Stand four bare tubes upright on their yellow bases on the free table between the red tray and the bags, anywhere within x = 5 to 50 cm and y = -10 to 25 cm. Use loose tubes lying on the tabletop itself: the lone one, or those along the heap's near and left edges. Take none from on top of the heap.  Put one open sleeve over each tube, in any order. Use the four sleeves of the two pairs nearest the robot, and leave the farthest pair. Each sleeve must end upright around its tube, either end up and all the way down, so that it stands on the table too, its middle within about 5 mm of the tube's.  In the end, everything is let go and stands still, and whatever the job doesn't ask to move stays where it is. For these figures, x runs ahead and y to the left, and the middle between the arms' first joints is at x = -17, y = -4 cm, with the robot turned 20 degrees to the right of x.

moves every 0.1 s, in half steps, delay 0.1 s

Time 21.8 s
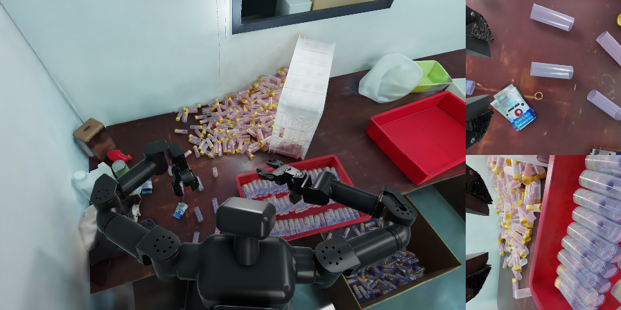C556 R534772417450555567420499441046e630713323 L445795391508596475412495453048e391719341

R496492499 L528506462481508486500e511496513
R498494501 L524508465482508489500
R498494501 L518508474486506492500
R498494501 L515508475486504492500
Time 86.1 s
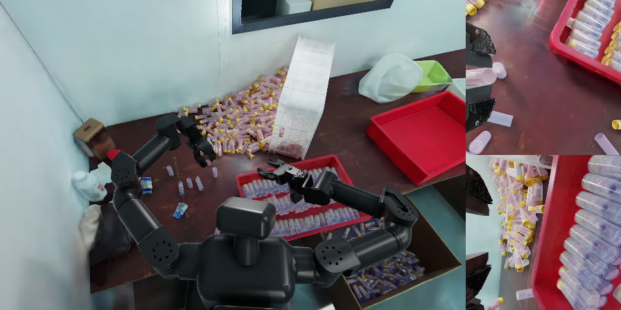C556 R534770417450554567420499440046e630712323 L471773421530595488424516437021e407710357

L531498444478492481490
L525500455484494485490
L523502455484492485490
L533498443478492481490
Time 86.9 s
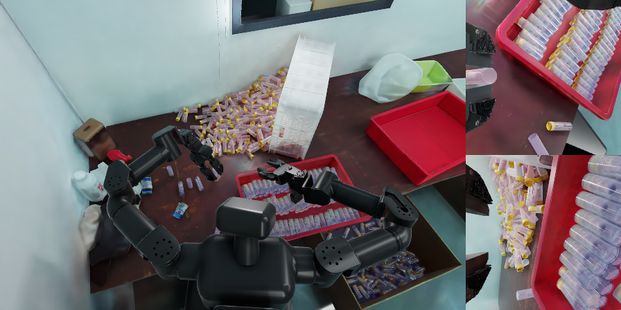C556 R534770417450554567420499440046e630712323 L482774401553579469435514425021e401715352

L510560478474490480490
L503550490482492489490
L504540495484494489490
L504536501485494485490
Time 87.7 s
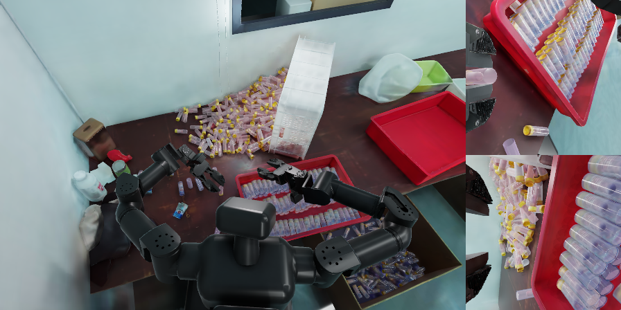C556 R534770417450554567420499440046e630712323 L485790397570558458444506417021e405730351

L500514500495498496490
L500512500
L501510502497498497490
L502510501
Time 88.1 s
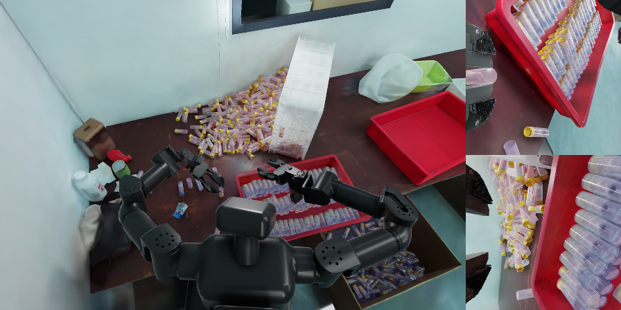C556 R534770417450554567420499440046e630712323 L485794397572555457446505416021e407733351

L500512500
L502506501
hold
hold
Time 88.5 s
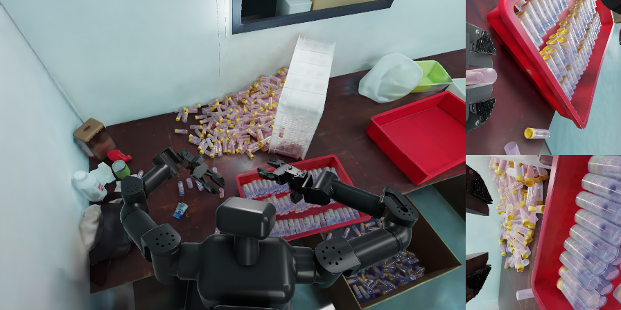C556 R534770417450554567420499440046e630712323 L485795397572554457446505416021e408734351

hold
hold
L499502502500500500514
L499502502500500500514
L498500499500500500511
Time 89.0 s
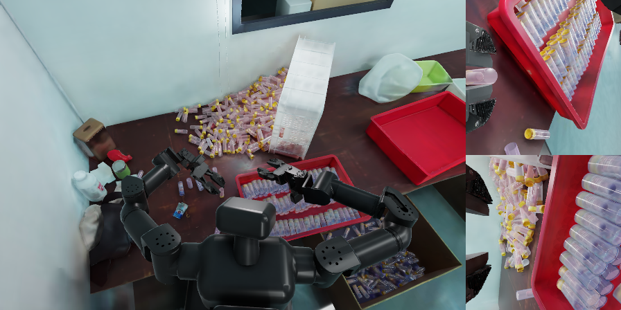C556 R534770417450554567420499440046e630712323 L485795397572554457446505416026e408735352

L501498498500500500505
hold
hold
hold
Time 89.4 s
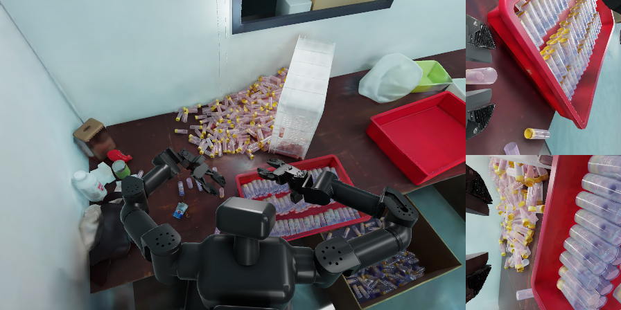C556 R534770417450554567420499440046e630712323 L485796397572554457446505416033e408734352

hold
L498484501502502501515
L499472502502502501515
L499452498504512501511
L498440491506520502505
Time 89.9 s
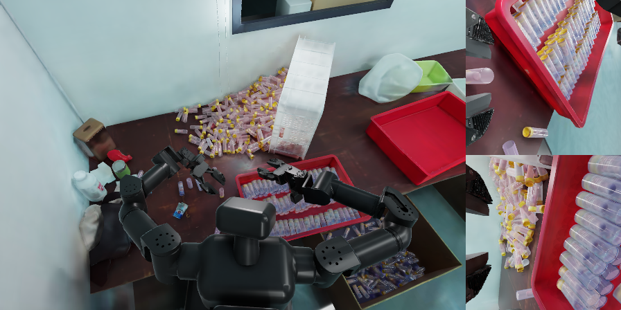C556 R534770417450554567420499440046e630712323 L485792396571555455444505417045e407733352

L501456482512526503500
L501480467513534506500
L500502456513538506500
L503512455513536506500
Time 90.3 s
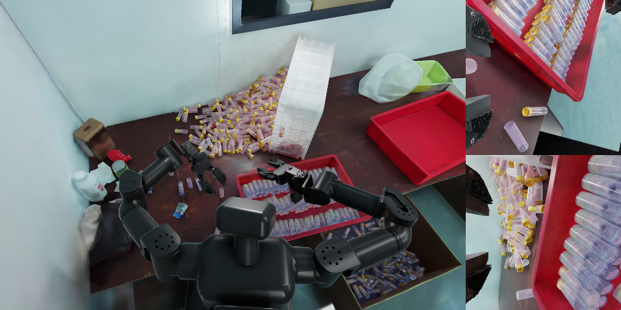C556 R534770417450554567420499440046e630712323 L484786391559561446428508431048e408729354

L499516452510536507500
L499514452510538507500
L499516452513538506500
L499516452513536506500e509480513
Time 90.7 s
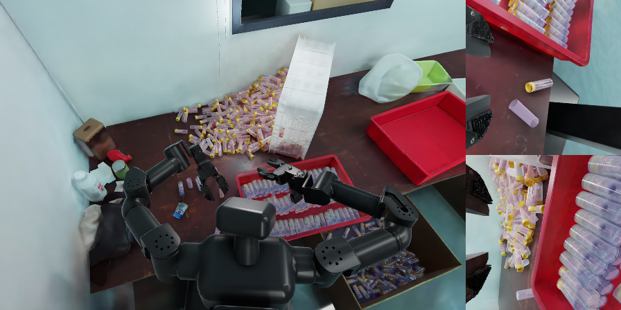C556 R534770417450554567420499440046e630712323 L483789381540568439412509453048e411729356

L499516452513536506500e510474515
L497514453512538508500
L497516451512538508500
L499516452513538506500
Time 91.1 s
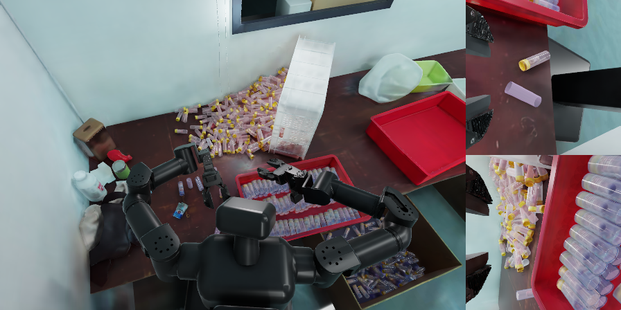C556 R534770417450554567420499440046e630712323 L483793371520575437403508478048e413726358

L499514454511536505500e516476515
L497512460509532507500e518468518
L495508474509524507500
L498508479507518504500
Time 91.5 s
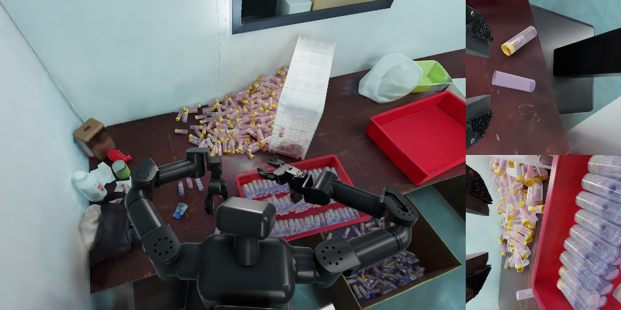C556 R534770417450554567420499440046e630712323 L482796363502580440400504502048e415722361

L499508481506516502500
L501508484504516501500e515476513
L500506485504512501500e517472513
L496504491505510504500
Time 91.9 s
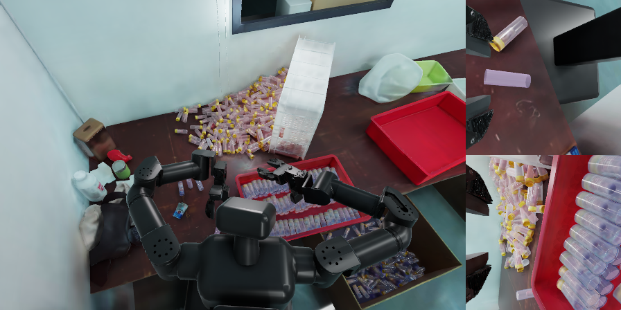C556 R534770417450554567420499440046e630712323 L482798359495582444401503513048e417720362

L498504493501506502500
L502506494501506502500
L500508492502508501500e516482509
L499510489502510501500e516480511
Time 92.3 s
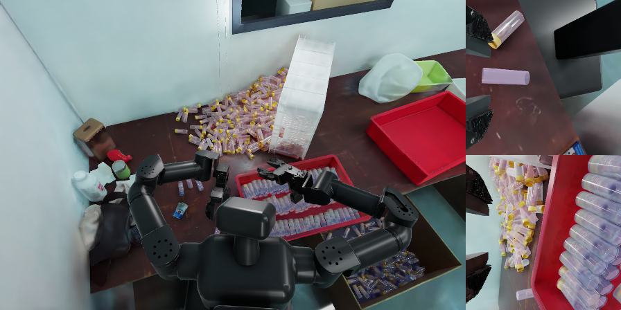C556 R534770417450554567420499440046e630712323 L482799357491583445402502518048e419718363

L495504496503508503500
hold
hold
hold
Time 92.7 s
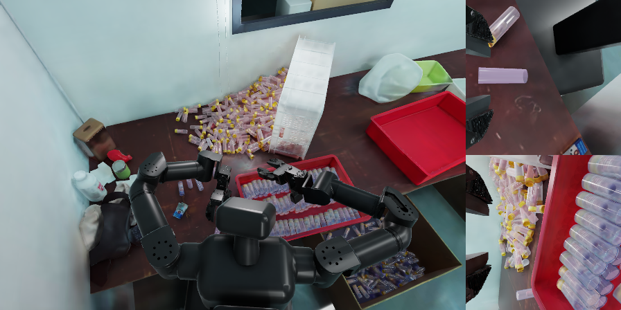C556 R534770417450554567420499440046e630712323 L482800356488584447402500522048e420716364

hold
L499512496
L499526489
L498532485
L498528487
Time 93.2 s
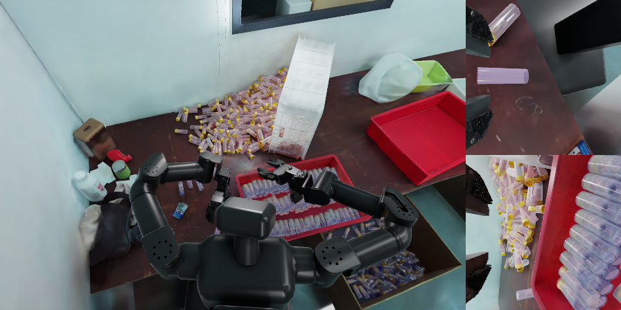C556 R534770417450554567420499440046e630712323 L481803355488584447402500522048e421717364

L498522491
L498518493
L500516494498502499500
L499512496
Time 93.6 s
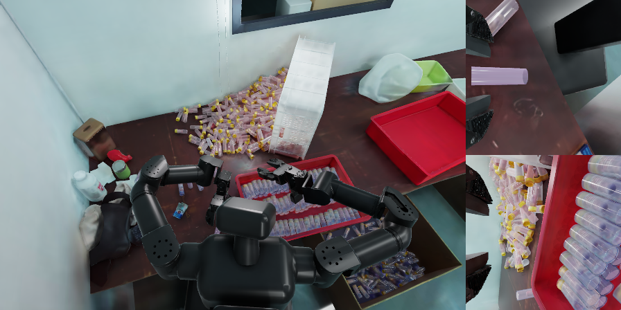C556 R534770417450554567420499440046e630712323 L481807354488584447403500522048e421719364

L499512496500500500490
L499514496500500500490
L500514494500500500492
L499508496500500500473
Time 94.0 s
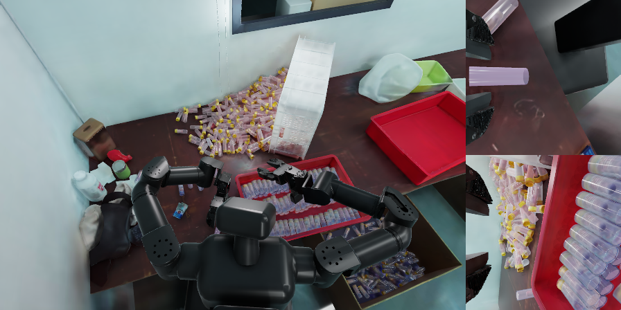C556 R534770417450554567420499440046e630712323 L481810353488584447403500523041e421721364

L499502498498500499475
L501500498498500499481
L500502500500500500490
L500502500500500500490
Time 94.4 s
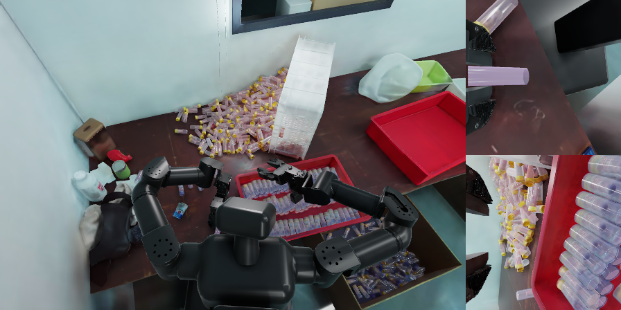C556 R534770417450554567420499440046e630712323 L481810353488584447403501523025e421721364

L500500500500500500490
hold
L500502500
L500502500
L500500500
L500488500
L500474500502498501490
L499444502511498499490
L499420504520498497490
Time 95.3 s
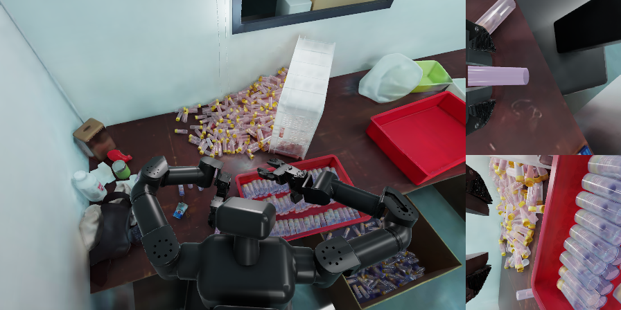C556 R534770417450554567420499440046e630712323 L481807352488585448403500522025e419718363

L502414521528496496490
L503422534535494493490
L504440551535494493490
L505456562533496495490
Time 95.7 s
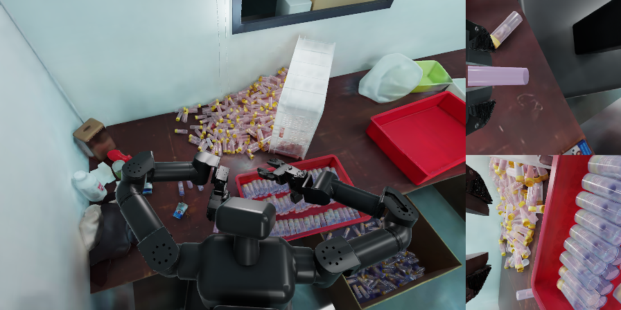C556 R534770417450554567420499440046e630712323 L481791357492594466402498519025e411707360

L503472549524496496490
L505472549522496496490
L505470562526496495490
L505472555524496496490
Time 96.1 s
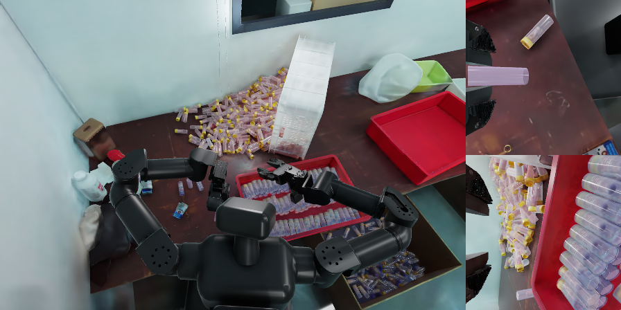C556 R534770417450554567420499440046e630712323 L482785368495599485401498516025e407701358

L504476553524496496490
L505476564528496496490e486502490
L504480553522496496490e490504493
L504490551522496496490
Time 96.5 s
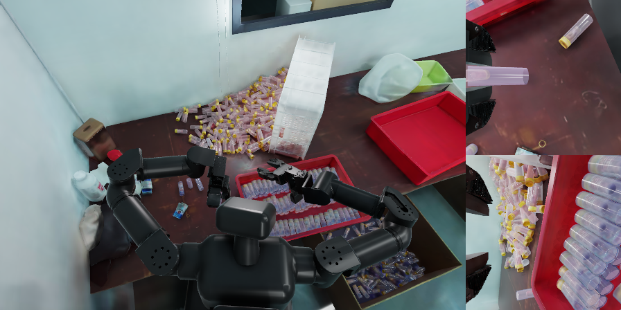C556 R534770417450554567420499440046e630712323 L483780381498600503401497513025e406700356

L506494566526496495490
L505494555522496496490
L502496552522496496490
L504498553522496496490
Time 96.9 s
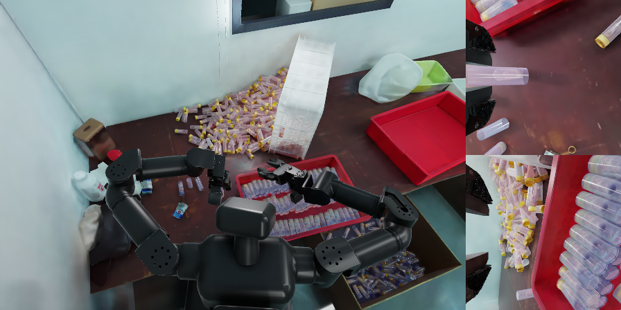C556 R534770417450554567420499440046e630712323 L484779394501597523400499510026e405700356

L501500546520496497490
L501502532513498498490
L502506523511498499490
L499506525513498499490
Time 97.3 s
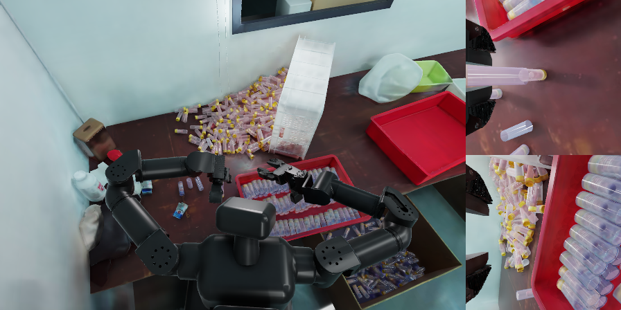C556 R534770417450554567420499440046e630712323 L484779402502594534400499507026e404701355

L501508519511500499490e494518498
L501506513509498498490e495518496
L499504512507498498490
L501504513507498498490
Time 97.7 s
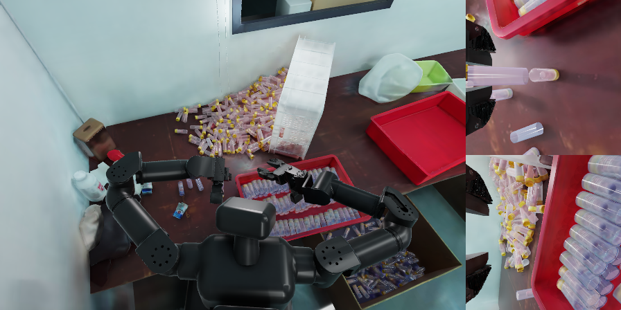C556 R534770417450554567420499440046e630712323 L485780406502591541400499507026e404703355

L499504510
L499508504506498500490
L500510506511498499490
L498512499
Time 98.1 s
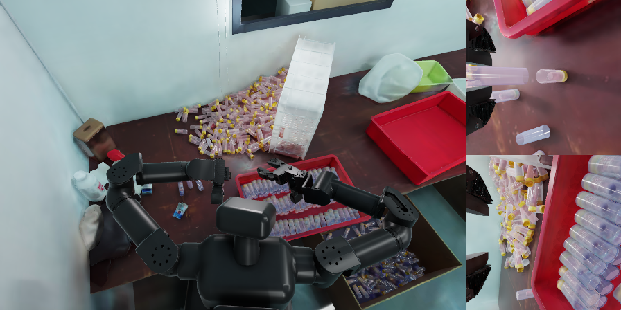C556 R534770417450554567420499440046e630712323 L485780408503589546400500505026e404704355

L496506499
hold
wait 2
L499506498
L499510496
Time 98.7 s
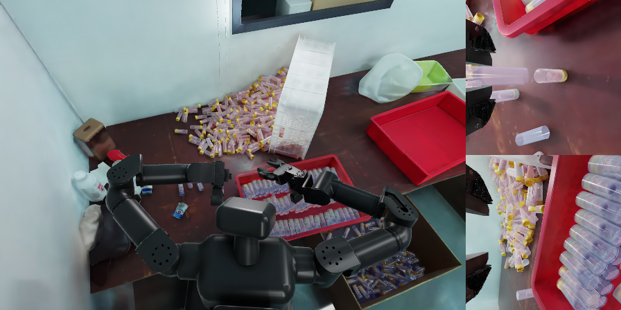C556 R534770417450554567420499440046e630712323 L485781408503588547400500505026e403705355

L500514494
L500516494
L500512494
L501508490
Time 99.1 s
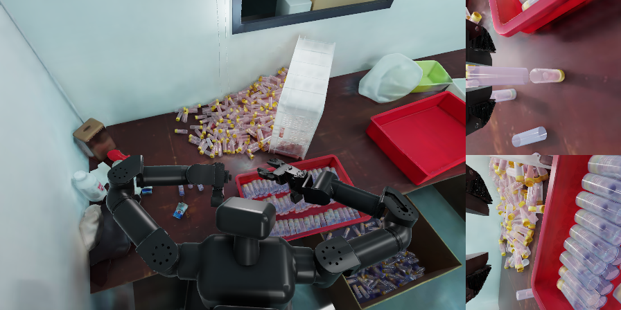C556 R534770417450554567420499440046e630712323 L485783407502588547400500505026e403706355

L499506487
L498506487
L498506487
L498504485
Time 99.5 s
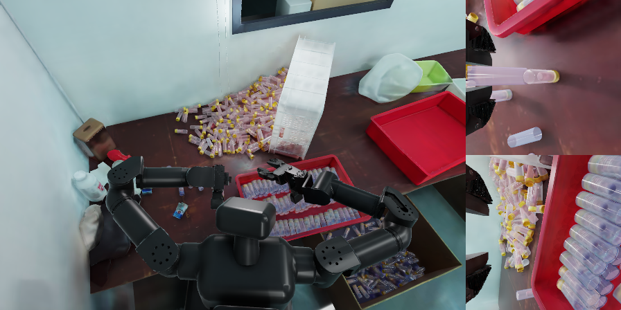C556 R534770417450554567420499440046e630712323 L485784405503588547400501505026e403707354

L498504487
L498502487504500499490
L498502487511500499490
L498504487508500500490
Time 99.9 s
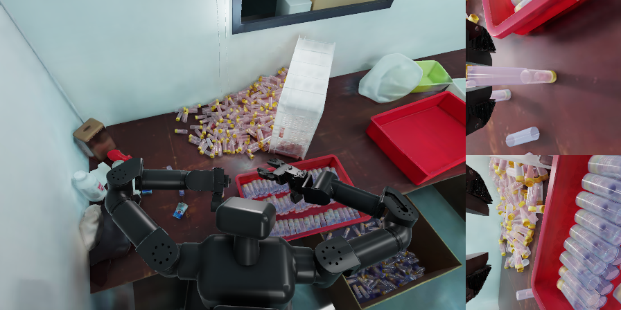C556 R534770417450554567420499440046e630712323 L485784403503586550400501505026e402708353

L498506487510500501490
L499504489519500499490
L499508483521500500490
L497510482521500500490
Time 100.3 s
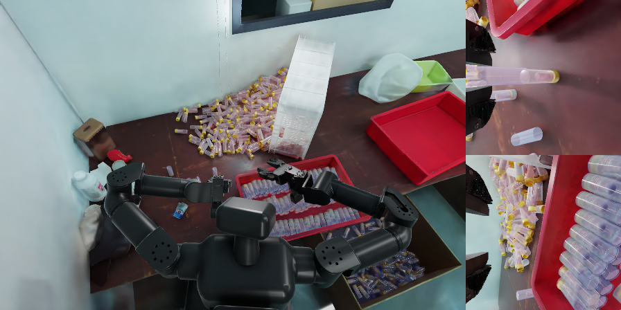C556 R534770417450554567420499440046e630712323 L485784402504580560400501505026e400711352

L498512485521500500490
L498514485521500500490
L500516485519502499490
L500518485517502499490
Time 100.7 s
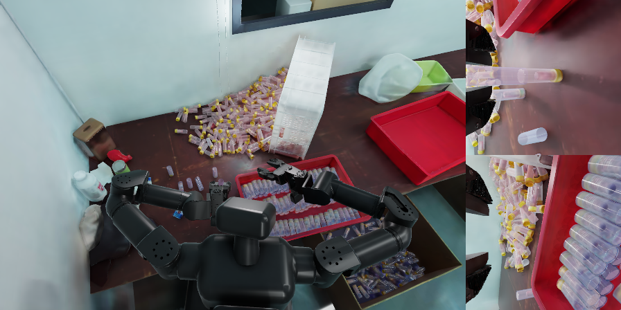C556 R534770417450554567420499440046e630712323 L484785401504568573400501505026e400717351

L499516487513500499490
L501512490
L501506496
hold
